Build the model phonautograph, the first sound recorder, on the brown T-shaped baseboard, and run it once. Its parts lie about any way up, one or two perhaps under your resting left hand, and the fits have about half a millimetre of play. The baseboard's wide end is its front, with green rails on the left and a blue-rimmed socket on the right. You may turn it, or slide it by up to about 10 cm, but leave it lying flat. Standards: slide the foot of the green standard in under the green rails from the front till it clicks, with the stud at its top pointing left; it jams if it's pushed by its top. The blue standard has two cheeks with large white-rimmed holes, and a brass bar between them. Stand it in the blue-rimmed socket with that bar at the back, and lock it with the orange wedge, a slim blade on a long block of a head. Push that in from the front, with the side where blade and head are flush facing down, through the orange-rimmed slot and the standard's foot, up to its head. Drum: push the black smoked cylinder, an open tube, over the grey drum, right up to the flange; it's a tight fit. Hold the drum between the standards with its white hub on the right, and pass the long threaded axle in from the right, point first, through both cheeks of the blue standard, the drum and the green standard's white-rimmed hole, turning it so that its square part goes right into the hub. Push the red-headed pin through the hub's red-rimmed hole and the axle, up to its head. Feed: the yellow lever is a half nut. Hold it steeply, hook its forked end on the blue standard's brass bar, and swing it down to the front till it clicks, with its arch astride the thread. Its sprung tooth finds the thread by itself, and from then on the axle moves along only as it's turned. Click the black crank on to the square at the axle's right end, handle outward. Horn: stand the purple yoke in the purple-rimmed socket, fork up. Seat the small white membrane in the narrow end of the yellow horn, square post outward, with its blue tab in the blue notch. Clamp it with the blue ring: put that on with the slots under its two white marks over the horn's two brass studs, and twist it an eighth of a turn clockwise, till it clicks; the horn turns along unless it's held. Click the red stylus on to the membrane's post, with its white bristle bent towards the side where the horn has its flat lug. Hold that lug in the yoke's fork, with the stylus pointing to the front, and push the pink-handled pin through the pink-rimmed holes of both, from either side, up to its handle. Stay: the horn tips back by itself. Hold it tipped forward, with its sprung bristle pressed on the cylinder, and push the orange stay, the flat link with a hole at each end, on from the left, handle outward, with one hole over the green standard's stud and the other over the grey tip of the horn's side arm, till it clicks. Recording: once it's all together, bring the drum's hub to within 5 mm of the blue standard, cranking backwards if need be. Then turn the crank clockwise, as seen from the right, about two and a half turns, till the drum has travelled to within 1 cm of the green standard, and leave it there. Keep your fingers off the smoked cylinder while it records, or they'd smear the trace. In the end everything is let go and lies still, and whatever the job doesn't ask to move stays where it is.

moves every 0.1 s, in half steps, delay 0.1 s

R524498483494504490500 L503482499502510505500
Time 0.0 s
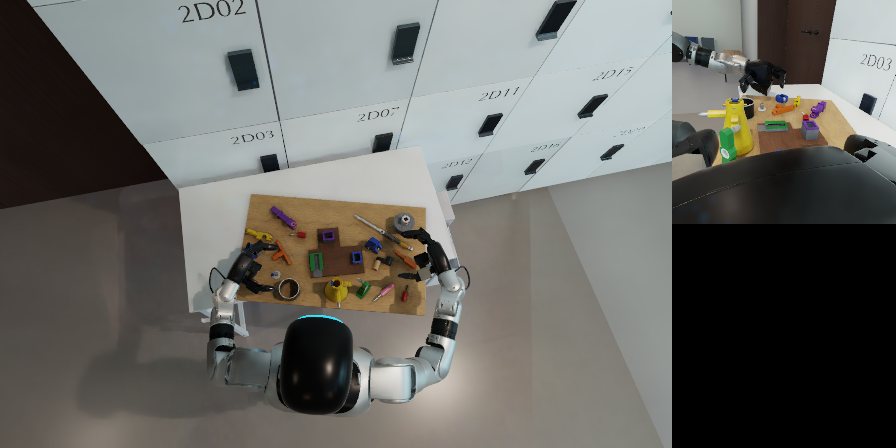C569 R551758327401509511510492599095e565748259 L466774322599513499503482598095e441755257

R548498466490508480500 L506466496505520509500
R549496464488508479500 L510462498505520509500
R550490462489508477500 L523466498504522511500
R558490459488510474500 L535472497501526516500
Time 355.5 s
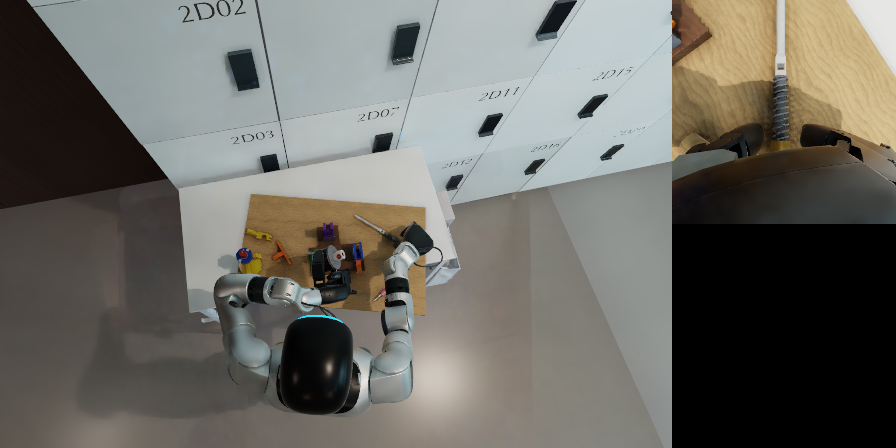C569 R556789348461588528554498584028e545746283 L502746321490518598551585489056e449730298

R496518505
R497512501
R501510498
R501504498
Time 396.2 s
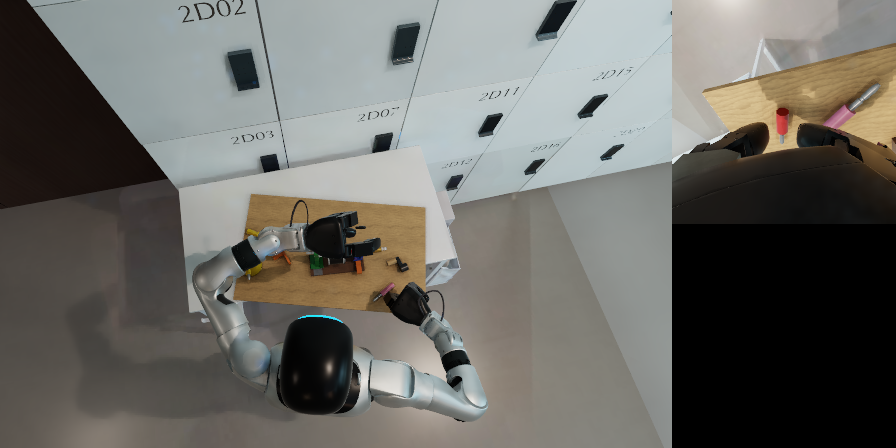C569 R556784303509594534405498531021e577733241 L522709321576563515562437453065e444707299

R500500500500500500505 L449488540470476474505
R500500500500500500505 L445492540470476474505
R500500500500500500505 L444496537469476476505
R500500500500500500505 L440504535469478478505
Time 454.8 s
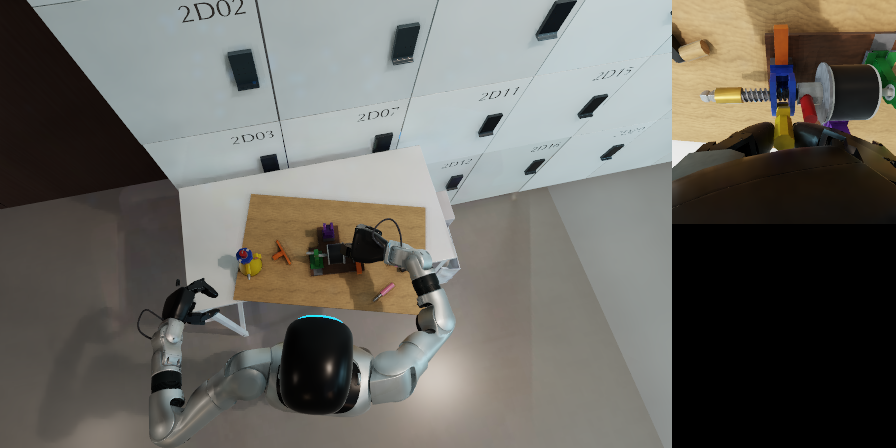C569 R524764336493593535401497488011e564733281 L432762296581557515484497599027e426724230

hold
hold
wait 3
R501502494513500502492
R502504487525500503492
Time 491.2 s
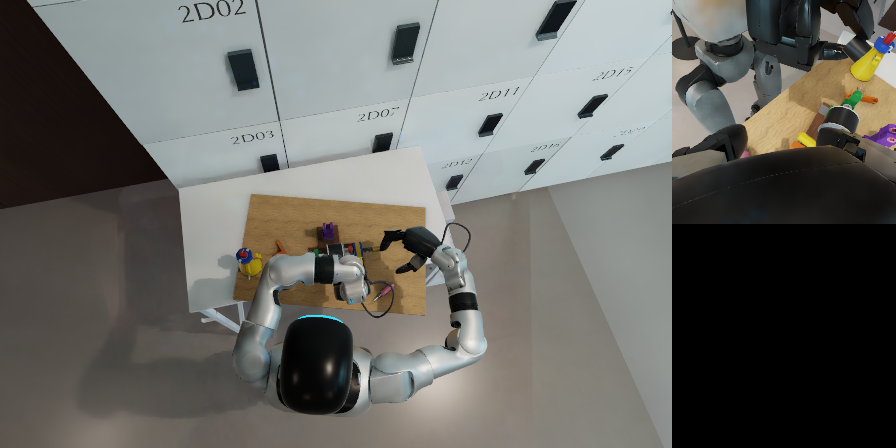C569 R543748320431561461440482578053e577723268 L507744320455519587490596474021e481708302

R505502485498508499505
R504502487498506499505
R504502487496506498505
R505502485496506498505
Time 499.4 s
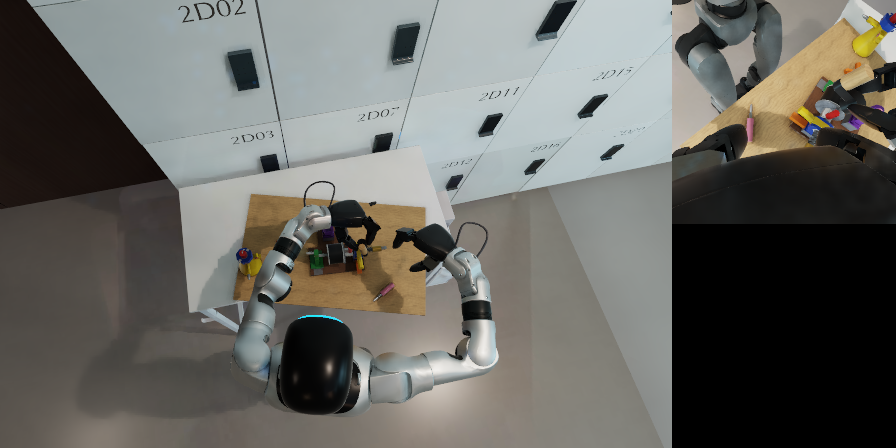C569 R549740321443579479436473571054e579717263 L524749330539562433592476531021e471728302

R485484499537478478495 L518524458473504491490
R482486496537478478492 L514512471487504496490
R481488493537478478493 L507504486494502499490
R481492489536478480490 L500500496
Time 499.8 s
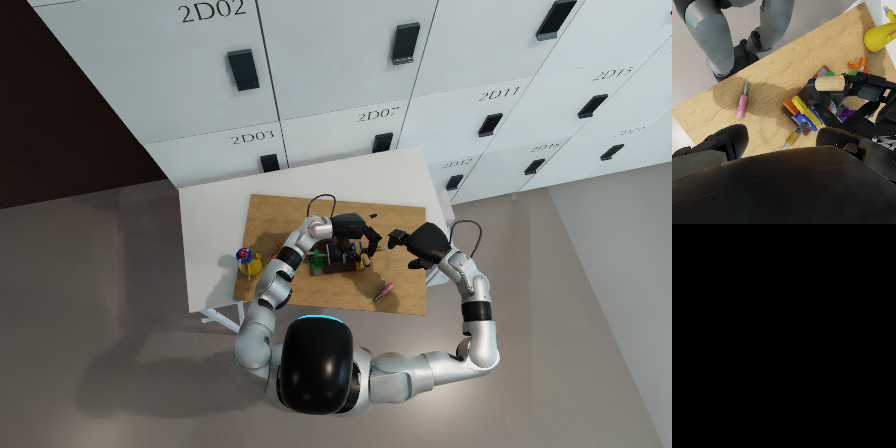C569 R547737321455589491424467556051e579716262 L526753324542550424591477535021e471734299

R480494486535478479492
R478496485535476479490
R478498485536476477493
R479500483534476476490
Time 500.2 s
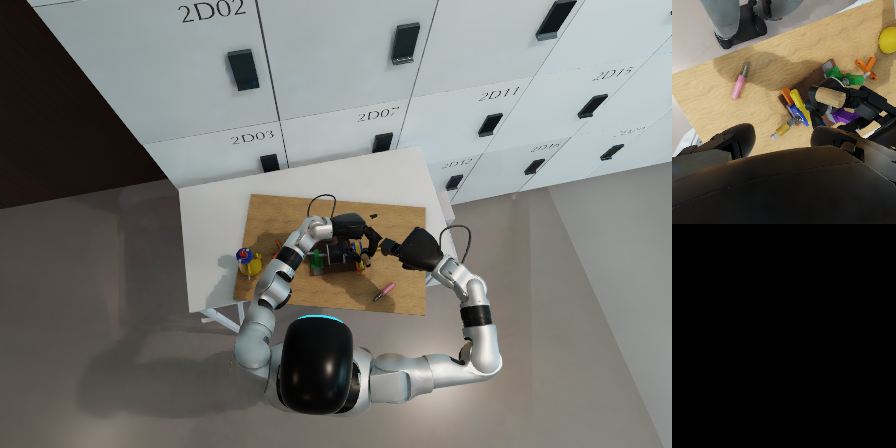C569 R543736318466594504414467538042e580715260 L526753324542550424591477535021e470734299

R480500481534476476492
R481502480534474476493
R482504478534474476500
R482506478534474476500
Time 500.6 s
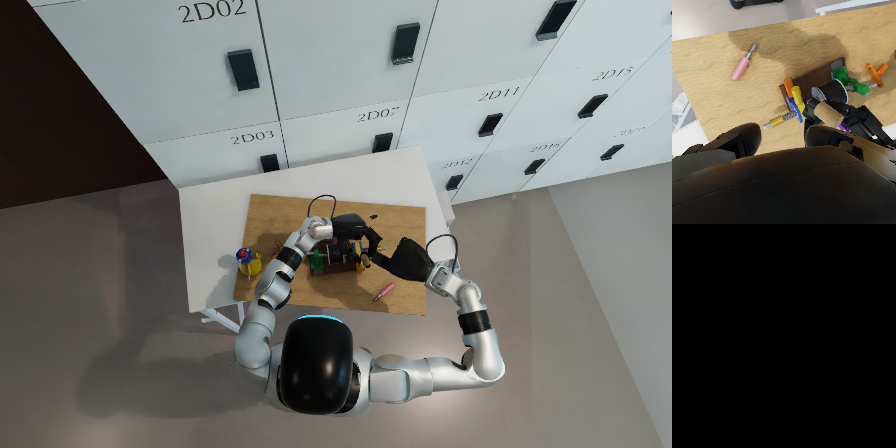C569 R540737314477596518405474518034e580714257 L526753324541550424591477534021e470734299

R481508480531474477500e502508483
R483508480531474477500e503512486
R483508480531474477500
R484510479532474476500
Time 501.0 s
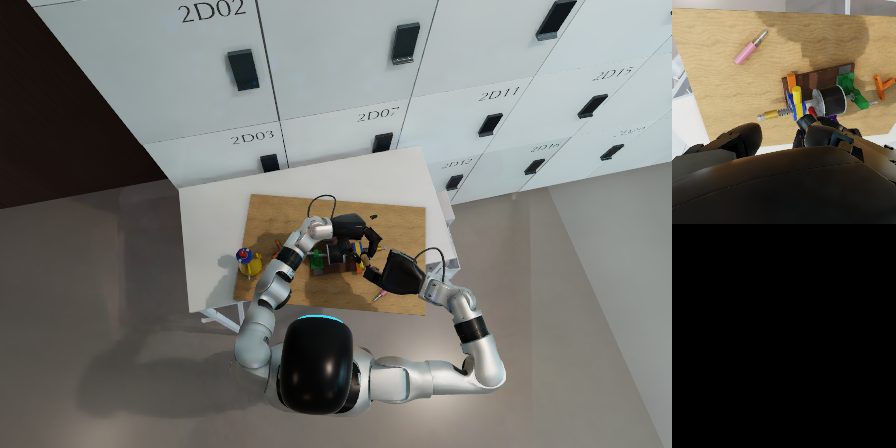C569 R537739310486594532401485499033e581714254 L526753324541550424591477534021e470734299

R483510480532474476500
R483510485533474478500
R484512488532472480500
R483514494532472480500
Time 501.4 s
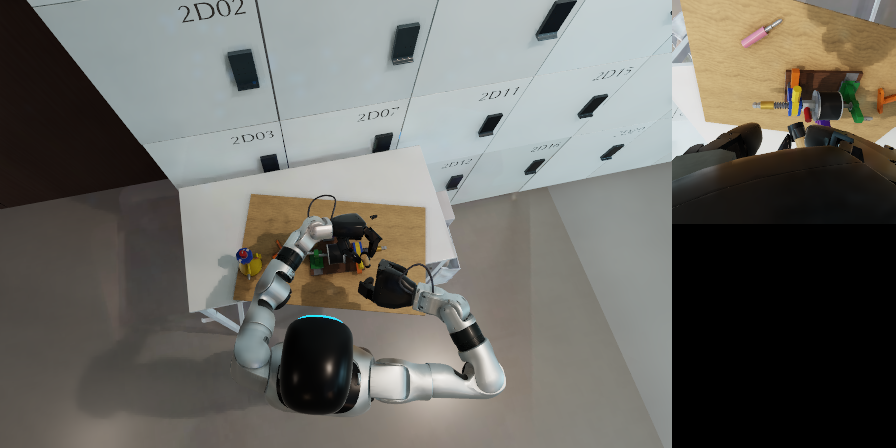C569 R534740307492588547402501482033e581716252 L526753324541550424591477534021e470734299

R484514497532472480500
R482516509532476485500
R483516516529480490500
R487514518523484494500
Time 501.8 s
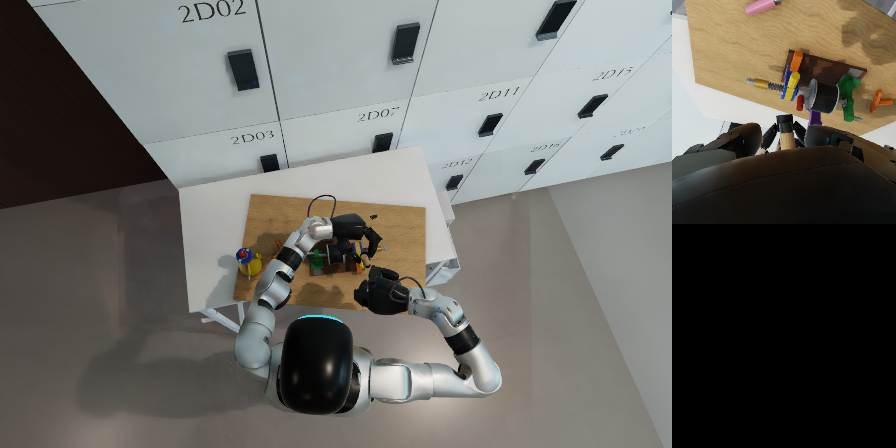C569 R530742307491577563406515468033e581720253 L526753324541550424591477535021e470734299

R490514515515490496500
R493512514508496497500
R494512517504498500500
R495512515504498502500
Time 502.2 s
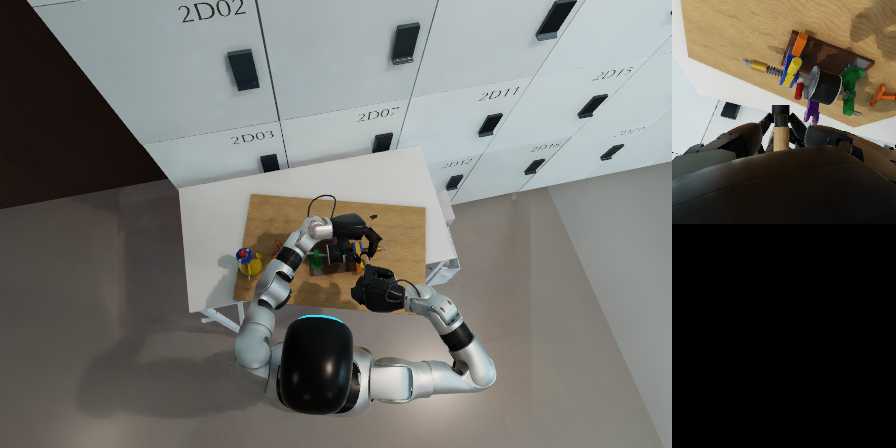C569 R528743310489571570409521464033e580724255 L526753324541550424591477535021e470734299

R495512515504498502500
R495510515504498502500
R495508511
R498508504
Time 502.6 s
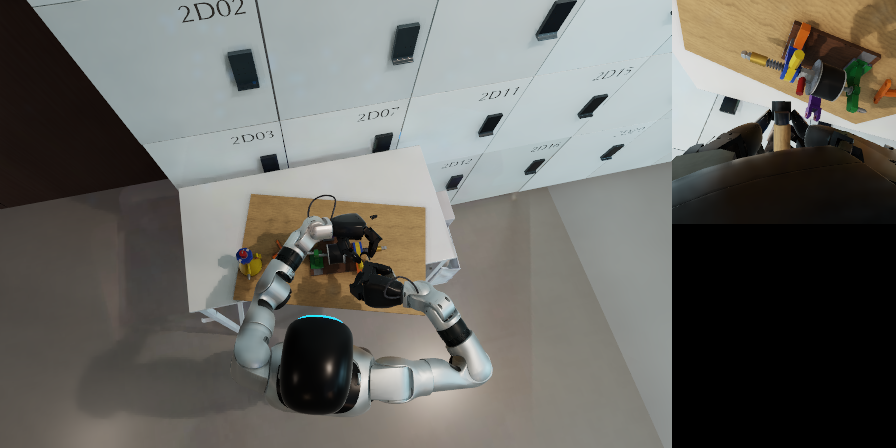C569 R528744313488569572409522464033e579726257 L526753324541550424591477535021e470734299

R498506499
R498504499
R498504499
R498504499
R498504499
hold
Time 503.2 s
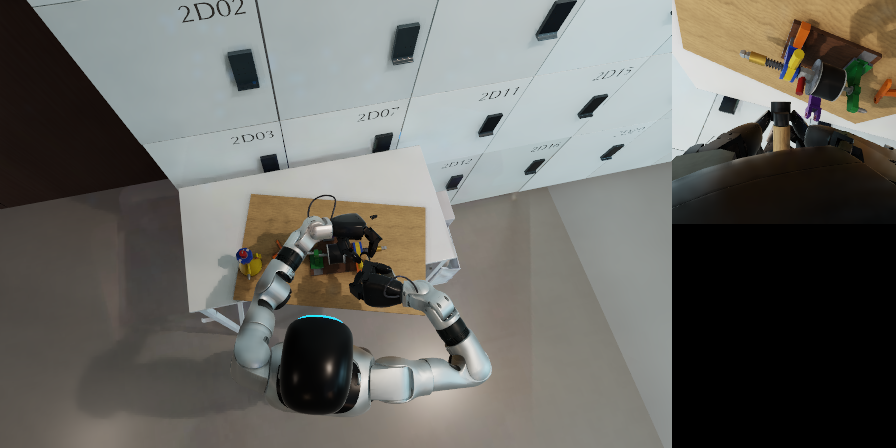C569 R528744313487568572409521463033e579727258 L526753324541550424591477535021e470734299

hold
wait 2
R500508509503500499500
R498514517
R497518519
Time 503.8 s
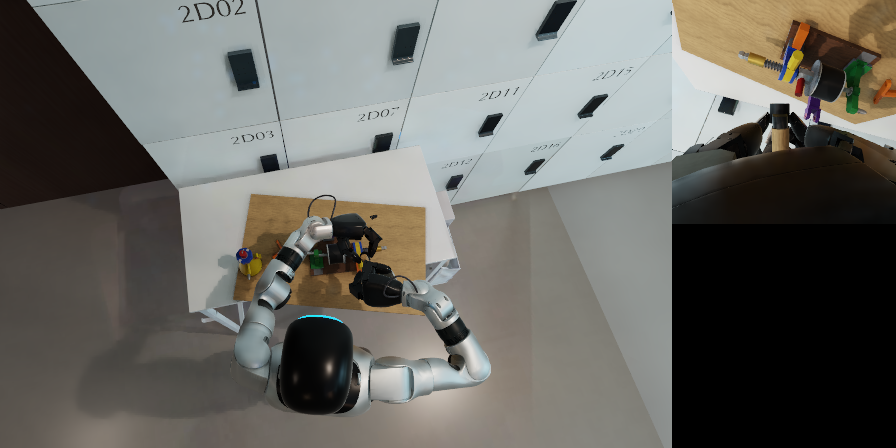C569 R527745314487568572409521463033e579728258 L526753324541550424591477535021e470734299

R500512513503502499500
R499510511
R498506513
R498510513
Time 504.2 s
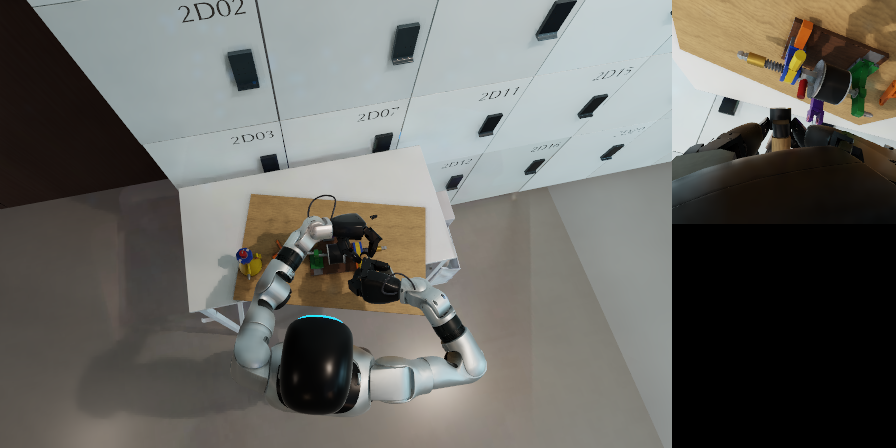C569 R527748316488568573409522465033e578730259 L526753324541550424591477535021e470734299

R498510513503500499500
R498510513
R499504511e502490505
R499500506e504488502
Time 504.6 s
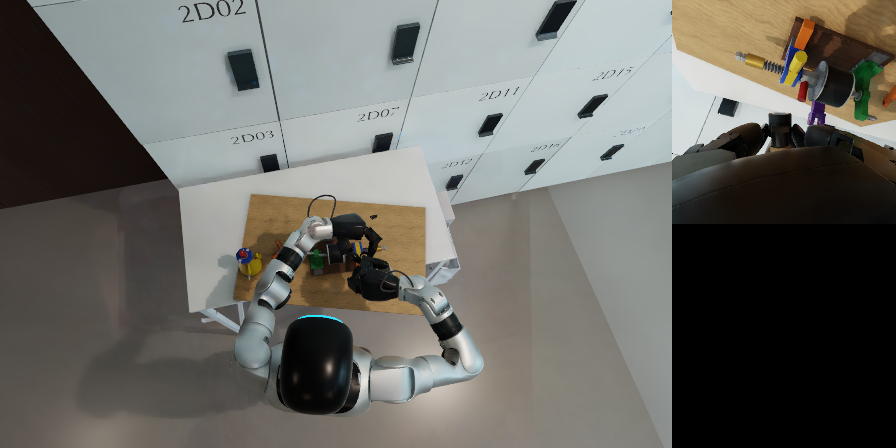C569 R527750318488567573409522465033e577731261 L526753324541550424591477535021e470734299

hold
R496496498
R496494498
R498494499
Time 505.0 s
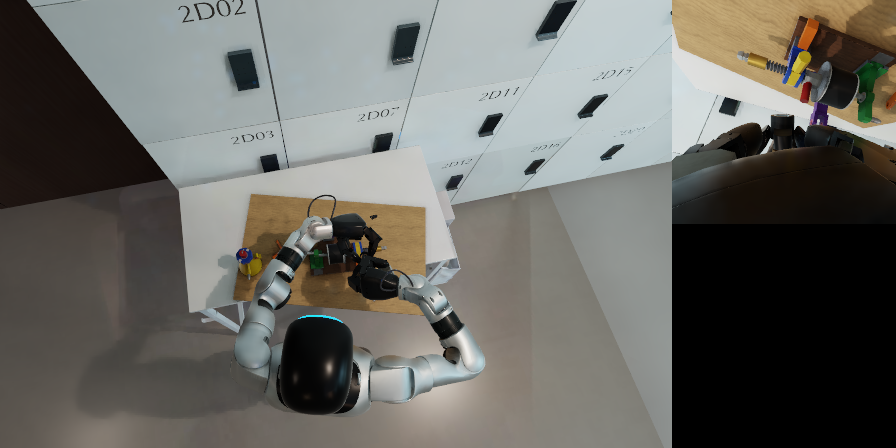C569 R527750319489567573409523465033e577730261 L526753324541550424591477535021e470734299

R498496499
hold
hold
hold
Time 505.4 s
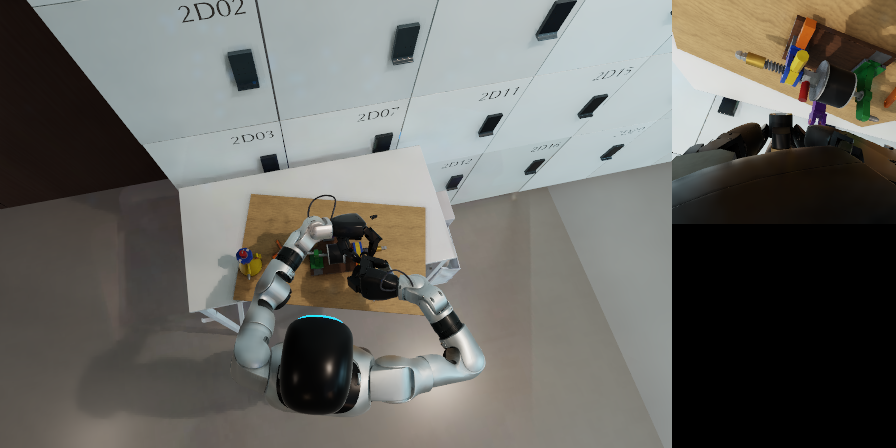C569 R527750318488567573409522465033e577730261 L526753324541550424591477535021e470734299

hold
hold
R502498501
R504498502
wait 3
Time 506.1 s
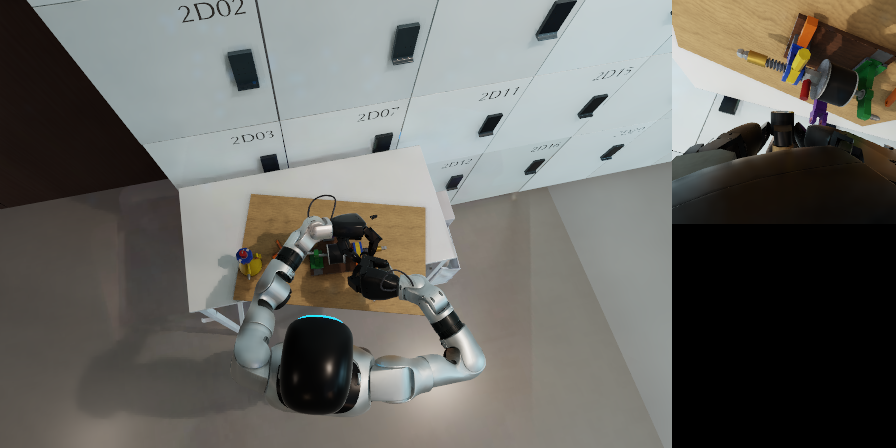C569 R527749318488567574409523465033e577730261 L526753324541550424591477535021e470734299

hold
R500500500502500501469
R500500500502500501469
R500502500502500501479
R500502500500500500490
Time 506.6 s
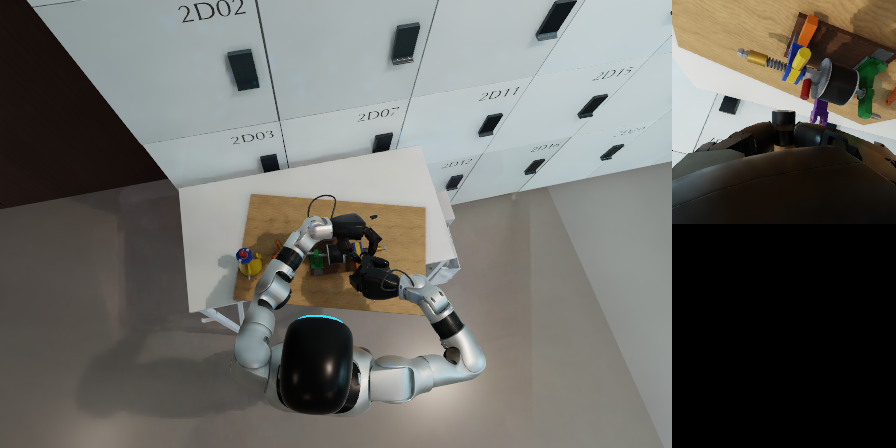C569 R527749319488566574409522465013e577730261 L526753324541550424591477534021e470734299

R500502500500500500490
R500502500500500500490
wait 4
L502500501501500498518
L502500501501500498518
L502500501500500500515
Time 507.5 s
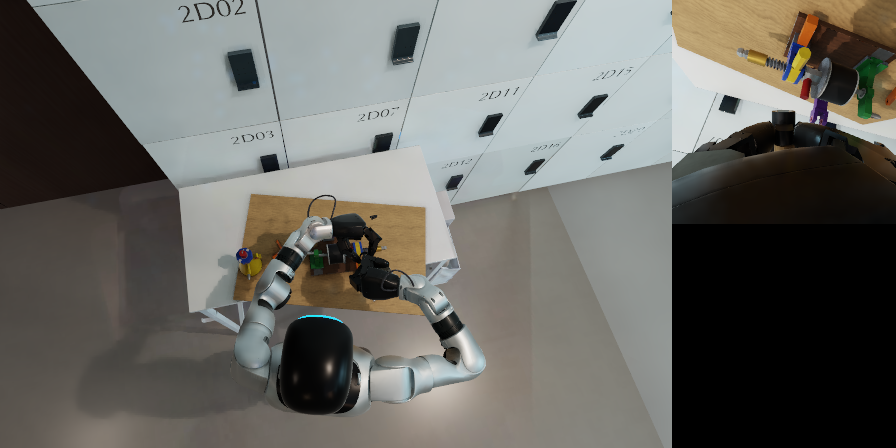C569 R527749319488566574409522465013e577730261 L526753324542550424591477535023e470734299

L500498500500502500510
L500498500500502500508
L500500500500502500506
L500498500500500500506
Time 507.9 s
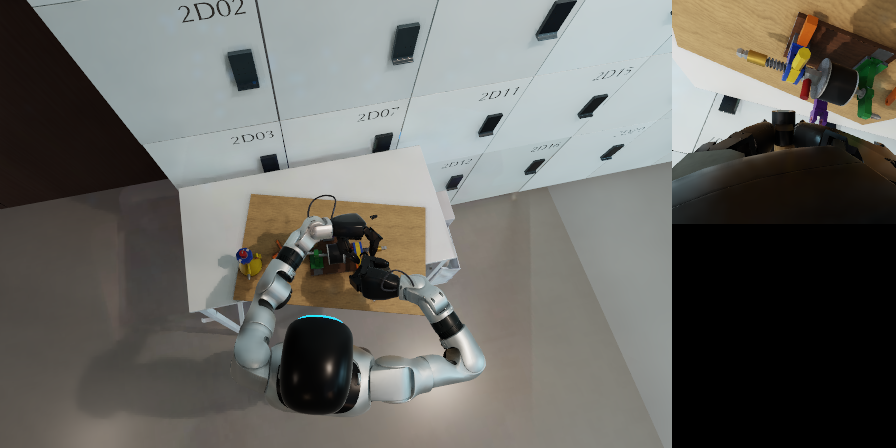C569 R527750319488566574409522465013e577730261 L526753324541550424591477534028e471734299

L500498500500500500506
L500498500500500500505
L500502500498498499505
L500502500498498499505
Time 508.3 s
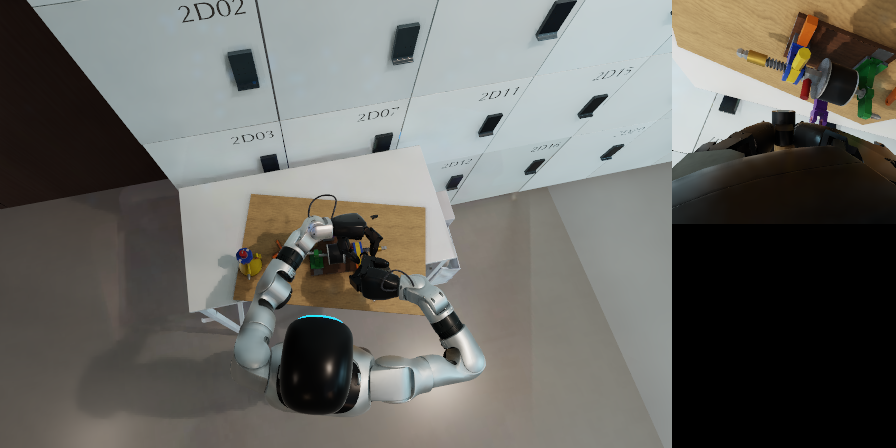C569 R527750319488566574409522465013e577730261 L526753324541550424591477534029e471734299

L500500500500500500505
L500500500500500500505
L500500500500500500505
L500500500500500500505
L500500500500500500505
L495482511500500500505
L490464520500500500505
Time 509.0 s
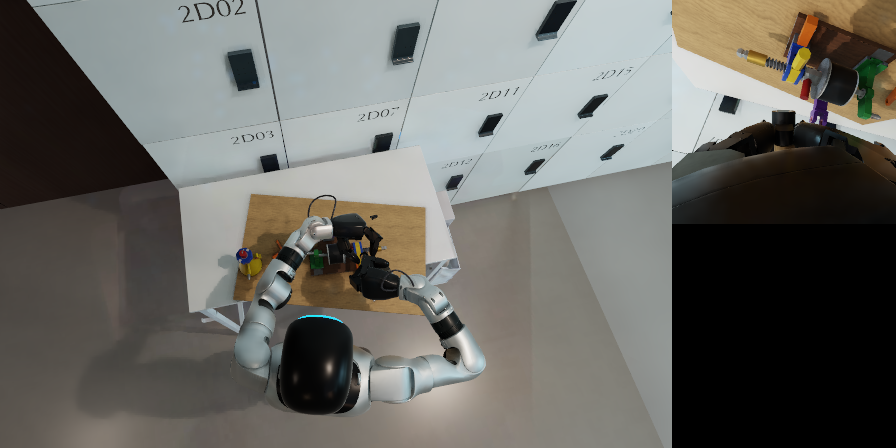C569 R527750319488566574409522465013e577730261 L526753324541550424591477534029e470734299

L481470515500496500505
L473486505498492499505
L468496493497488501505
L466498488499486502505
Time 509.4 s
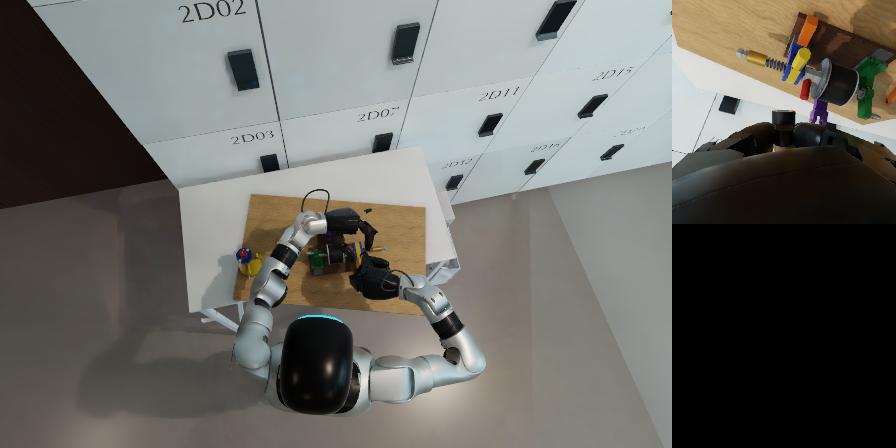C569 R527750319488566574409522465013e577730261 L522749326544549425590477538029e467734299

Re504486502 L461500485499484502505
Re506484501 L459498484499482502505
R512490521496516507490 L449500482499476502505
R523482545496530513490 L444500477499474502505
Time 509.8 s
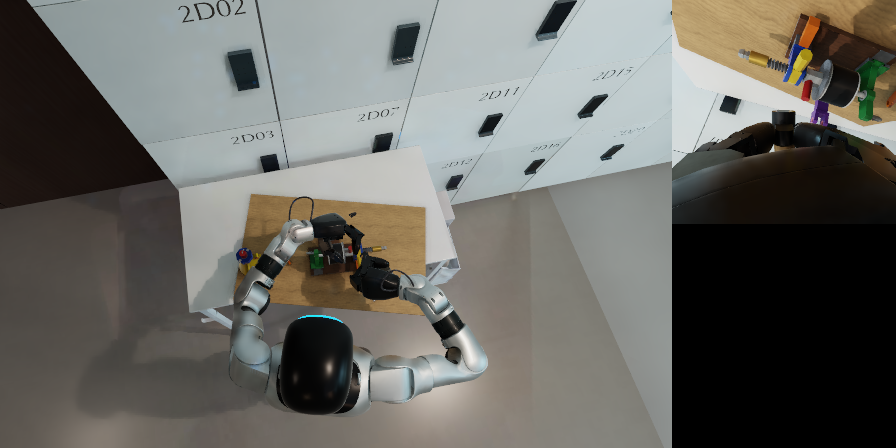C569 R528750319489566574409522466013e578728261 L514751324550549429586480547029e456740295

R534478554495536515490 L434500476499470502505
R534478552495536515490 L432500476499468502505
R529482541496530513490 L440498482499472502505
R528482538496528513490 L440498482499472502505
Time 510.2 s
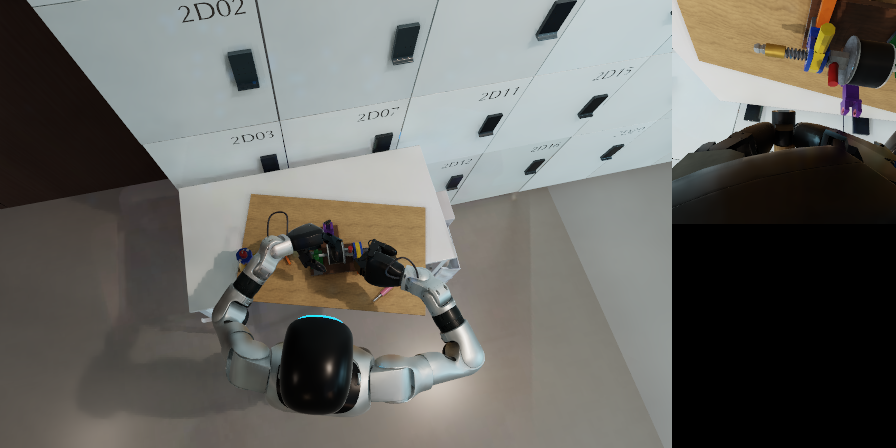C569 R532747327498568573402514484013e577729263 L502753319561549438577484562029e443744285

R530482539496530513490 L433500483499470502505
R527480536497526514490 L432504484501470503505
R528482534497528514490 L435502484501470503505
R530482535497530516490 L428502483501468503505
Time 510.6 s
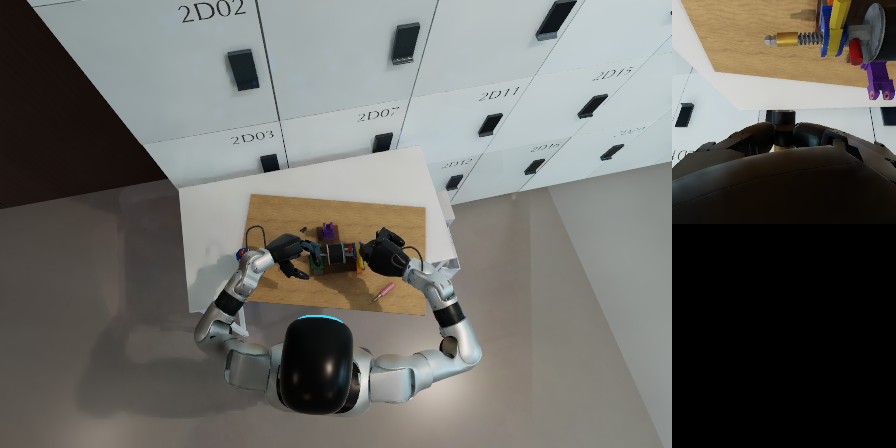C569 R537746333504571570400506500013e576730265 L491754315570549447566486574029e435744275

R526482533497526514490 L432502484500470504505
R530482535496530518490 L434502485501470503505
R535482537495534520490 L427504485502468505505
R540484537493540523490 L420508481499466506505
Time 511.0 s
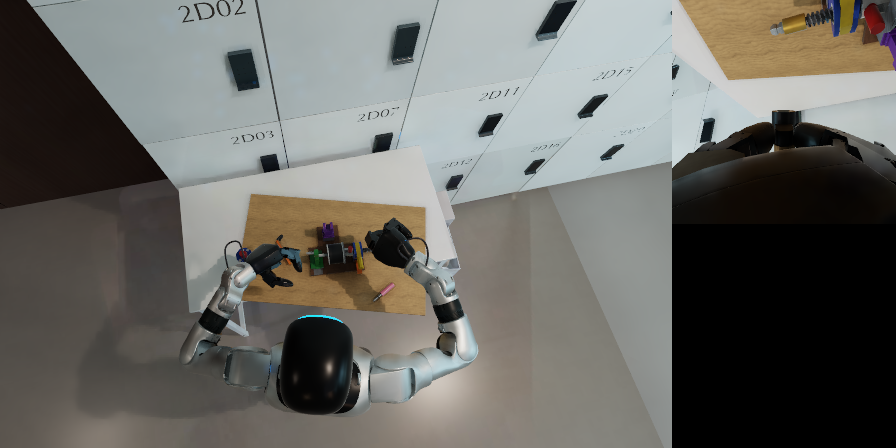C569 R541744339509575566402497517013e574732267 L480756311577549459552489585029e429743263

R542486536491540522490 L422504482501468507505
R539490530491536522490 L420502481502468505505
R536492527491534522490 L416504481501468507505
R528492520494526517490 L431502486504474506505
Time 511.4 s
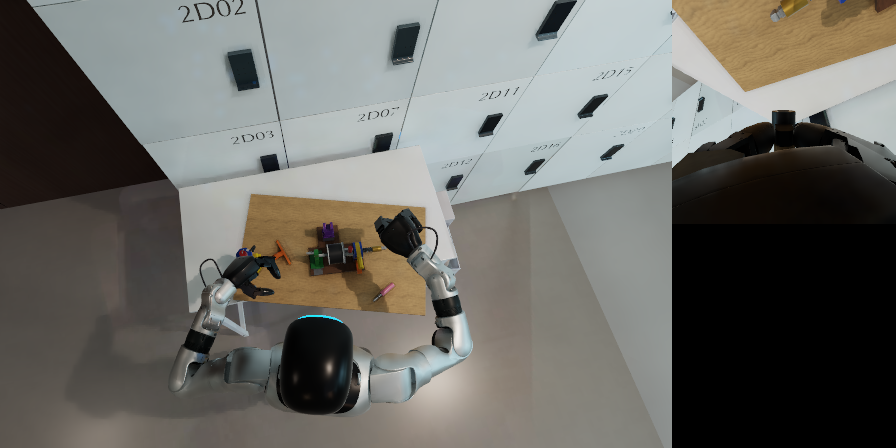C569 R548745344513581557409487539013e573733270 L467757307583550473535493594029e426740250

R524494519495524515490 L429504485501472507505
R525496517492526516490 L423508480498468508505
R522496515493524514490 L424510478496470507505
R521498512492524516490 L424510478498470508505
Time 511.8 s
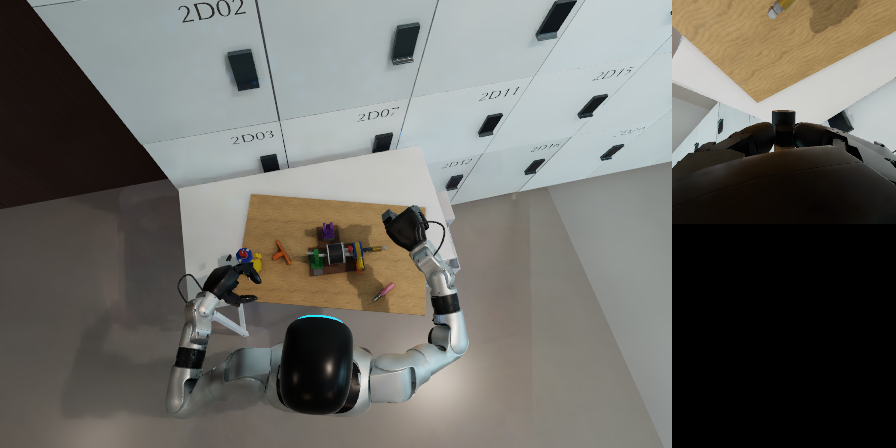C569 R552746346513586550418482554013e571735271 L456758303585551487519494598029e427738240

R522502511491526518490 L418512477496468507505
R520500510492524516490 L423514476496470509505
R522506509489526517490 L422514473494470508505
R522512509486528520490 L421514470493470510505
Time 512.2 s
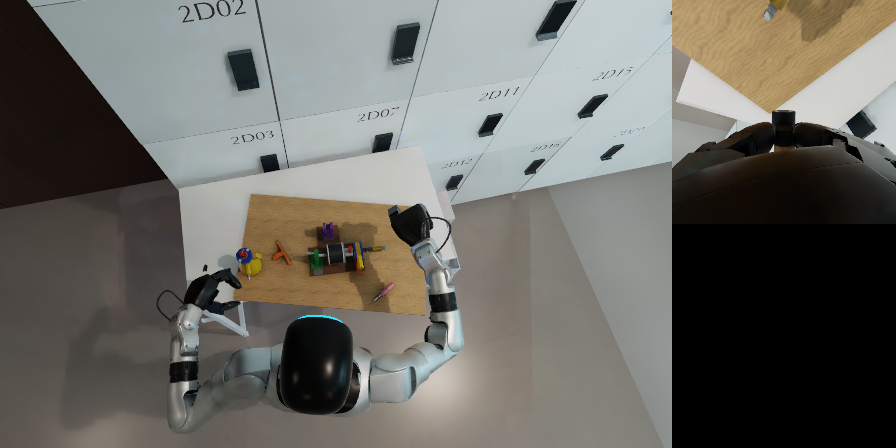C569 R555749348511591541428479567013e569736272 L444760300585553502502494600029e429737234

R520518505483532525490 L424516469491470509505
R517518502481532524490 L431514473493474510505
R512524497481532524490 L454510480494484508505
R512528495480532523490 L472508484495492506505
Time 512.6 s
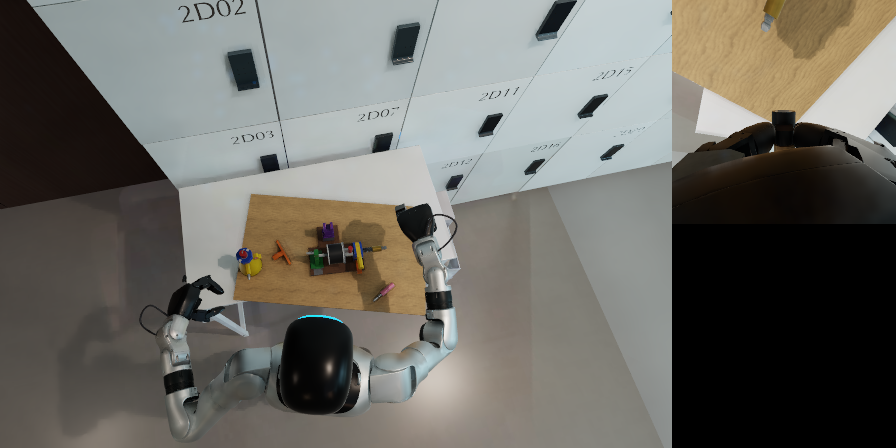C569 R558754348504596528445479581013e567739273 L434761297583554513487496599029e431736230

R509530491480530523490 L484508488493496505505
R506534487477530524490 L486508487493496505505
R499538484475528523490 L488508488493496505505
R495538482475530523490 L488506488493496505505
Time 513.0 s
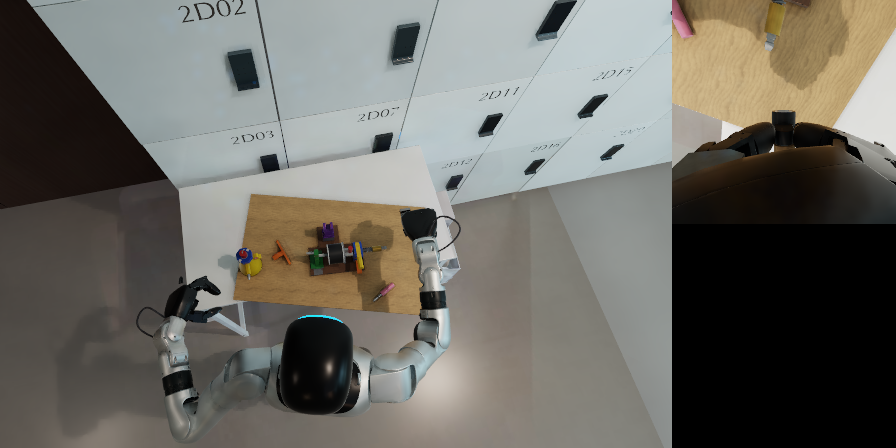C569 R558761345493599513464485592013e564742274 L433761297583555515485496599029e431736230

R489534481480526519490 L491504491496498503505
R488526483484522514490 L495502496499500502505
R488518488488516510490 L496502498499500502505
R491510491492510507490 L498502499499500502505
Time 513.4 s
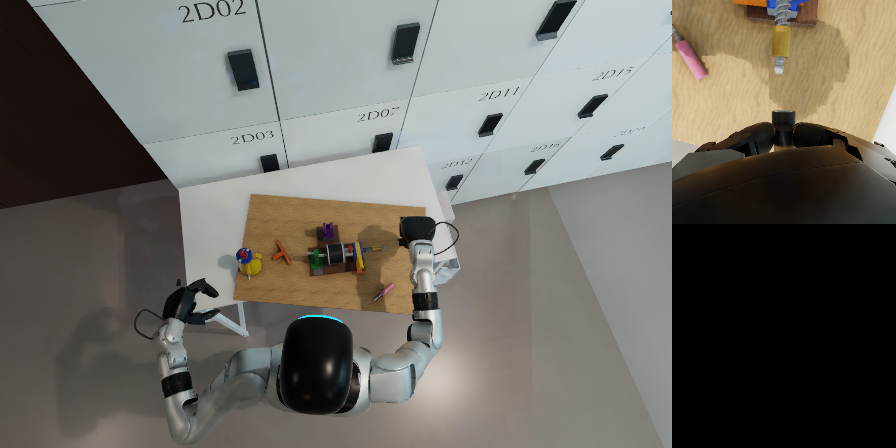C569 R556769341480598501480495598013e561745274 L432762296582556514484497599029e431736229

R495502497496506503490 L498500499500500500505
R492498498 L498500499500500500505
R489498499501502498490 L500500500500500500505
R486500497501502498490 L500500500500500500505
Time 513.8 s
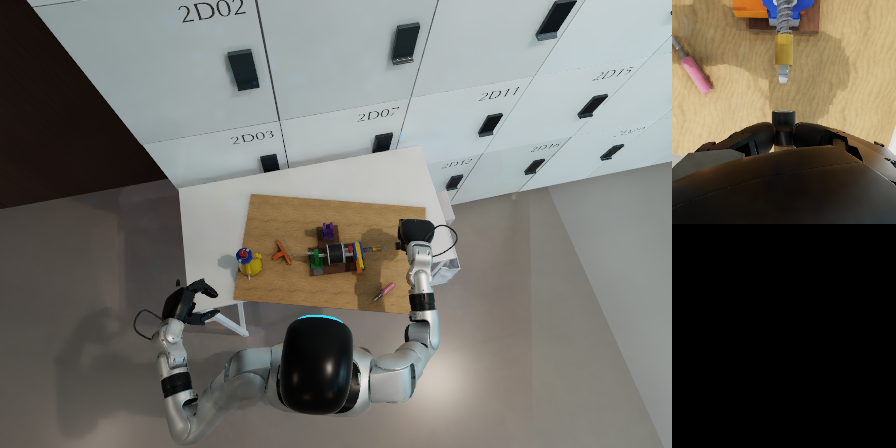C569 R555771340476597498485498599013e560746273 L431762296581556514484498599029e431736229

R487500498501502498490 L500500500500500500505
R485500499501502498490 L500500500500500500505
R488498501 L500500500500500500505
R495496502 L500500500500500500505
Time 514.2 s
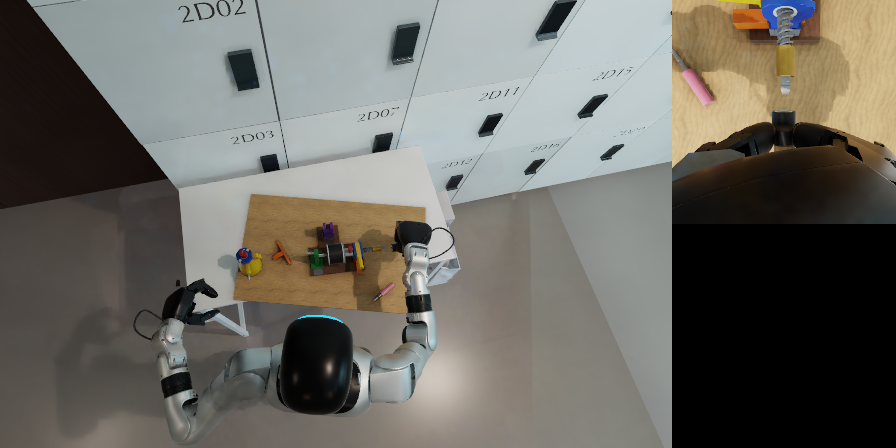C569 R553772339473596497488499599013e558747273 L431762296581556514484498599029e431736229

R498494504503498495490 L500500500500500500505
R498492504503498495490 L500500500500500500505
R498492504503498495490 L500500500500500500505
R498492504503498495490 L500500500500500500505
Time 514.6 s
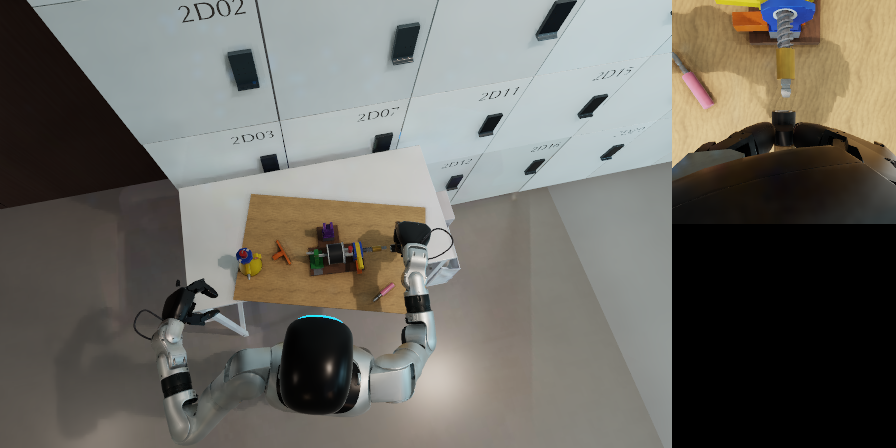C569 R552773339473596497488499599013e558748273 L431762296581556514484498599029e431736229

R498492504503498495490 L500500500500500500505
R500492504 L500500500500500500505
R501494503 L500500500500500500505
L500500500500500500505
